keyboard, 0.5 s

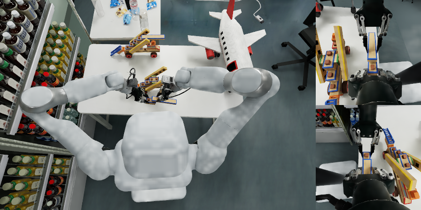R -12 1045 396, -47 88 -5, 4 8 100, 31. L -69 1073 395, 54 84 -9, -4 -9 -100, 31. Camera 1216, -1 95 32, 100 1 0

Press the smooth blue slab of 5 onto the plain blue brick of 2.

R> x31 L> x31
